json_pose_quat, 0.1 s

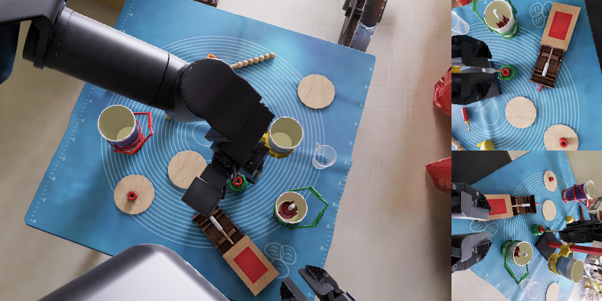R 205 -120 132, 38 59 -72, 83 -56 -2, 21. L 350 65 140, 3 -2 -100, 15 99 -2, 9. Camera 165 10 941, 25 12 -96, 43 -90 0
{"right": {"position": [0.205, -0.120, 0.132], "rotation": [0.184, -0.819, -0.434, -0.328], "gripper": 0.021}, "left": {"position": [0.350, 0.065, 0.140], "rotation": [0.016, 0.074, 0.997, -0.010], "gripper": 0.009}}

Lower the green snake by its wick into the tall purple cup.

{"right": {"position": [0.199, -0.128, 0.129], "rotation": [0.166, -0.826, -0.437, -0.316], "gripper": 0.022}, "left": {"position": [0.349, 0.065, 0.140], "rotation": [0.015, 0.074, 0.997, -0.013], "gripper": 0.000}}
